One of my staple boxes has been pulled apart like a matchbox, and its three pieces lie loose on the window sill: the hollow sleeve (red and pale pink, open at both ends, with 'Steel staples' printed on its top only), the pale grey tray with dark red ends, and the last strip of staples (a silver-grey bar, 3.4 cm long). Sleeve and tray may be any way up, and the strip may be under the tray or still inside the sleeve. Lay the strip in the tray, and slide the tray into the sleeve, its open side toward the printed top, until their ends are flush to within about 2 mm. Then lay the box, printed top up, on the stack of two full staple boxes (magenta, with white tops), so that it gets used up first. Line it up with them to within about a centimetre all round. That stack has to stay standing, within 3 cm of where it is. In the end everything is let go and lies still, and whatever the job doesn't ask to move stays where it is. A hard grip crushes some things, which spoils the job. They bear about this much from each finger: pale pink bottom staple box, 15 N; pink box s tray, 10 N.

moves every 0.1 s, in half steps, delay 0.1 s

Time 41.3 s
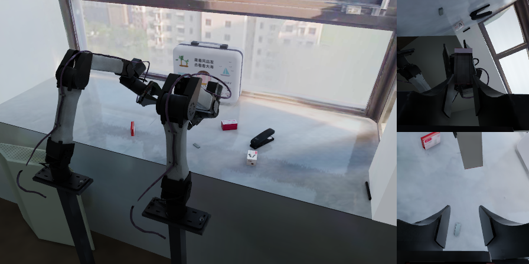C533 R489669533438544565562476575054 L469656546583550475550454573032

R540550462447526495500
R541552459446526496500
R540552462445526498500
R531548467454522502500
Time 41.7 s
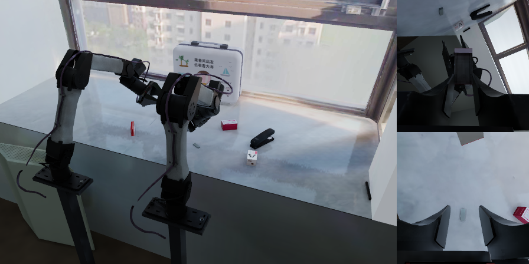C533 R495674529449560561569486571054 L468656546583550475550454573032

R522556470461518505500
R513556476469514507500
R510552482474512507500
R508552483476510507500
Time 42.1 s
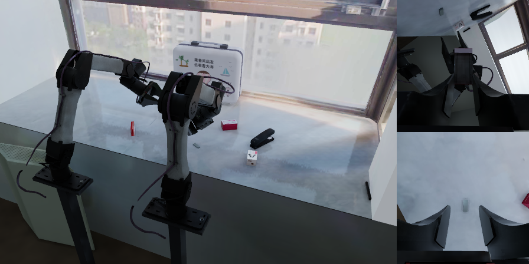C533 R497678527452566558573492568054 L469656546583550475550454573032

R506548482478508506500
R506548482481508507500
R506548482481508507500
R506550482481508507500
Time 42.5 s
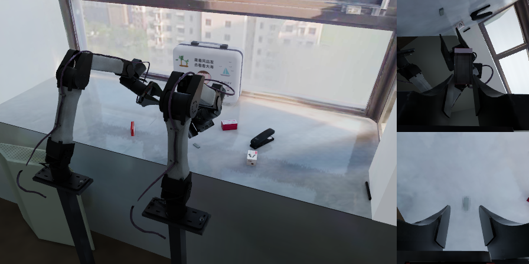C533 R498681526454568556573494568054 L469656546583550475550455574032

R504548484481508507500
R503542486484508508500
R503536486485508507500
R502534487487506506500
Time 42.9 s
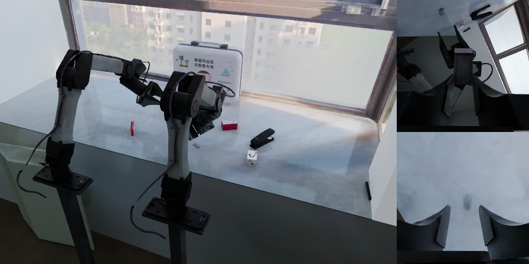C533 R498683525454570555574496567054 L469656546583550475550455574032

R502532487487506506500
R503530489488506507500
R501530490488506507500
R501530490488506507500
R500530488488506507500
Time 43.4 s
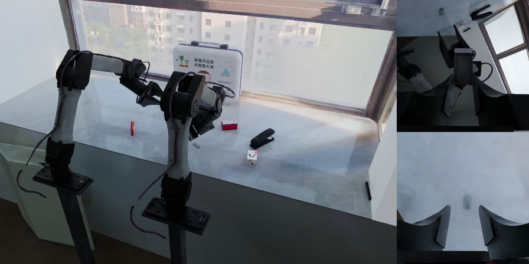C533 R498684525454570555574496567054 L469656546583550475550455574032

R500530488486506508500
R502530487486506508500
R500530488488506507500
R500530488488504507500
R500530488487504506500
R500530488487504506500
R500528488488504507500
R500528488488504507500
R500528488488504507500
R500528488488504507500
R500528488488504507500
R500526488488504507500
